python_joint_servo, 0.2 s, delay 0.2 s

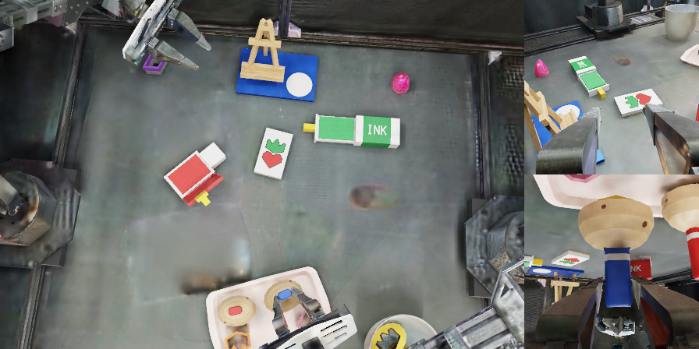R joints 36 24 4 -46 74 -65, -124 -34 115, 61 34 -71, -49 87 -1, 23. L joints 73 24 19 -77 88 133, 285 151 167, -43 -89 -17, -90 44 0, 37. Camera -149 16 1015, 25 1 -97, 7 -100 1
right.servo_j([0.625, 0.425, 0.066, -0.809, 1.295, -1.141])
right.gripper.move(0.023)
left.servo_j([1.271, 0.414, 0.329, -1.348, 1.531, 2.318])
left.gripper.move(0.037)

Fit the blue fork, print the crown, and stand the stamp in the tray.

right.servo_j([0.640, 0.457, 0.102, -0.836, 1.249, -1.083])
right.gripper.move(0.000)
left.gripper.move(0.036)
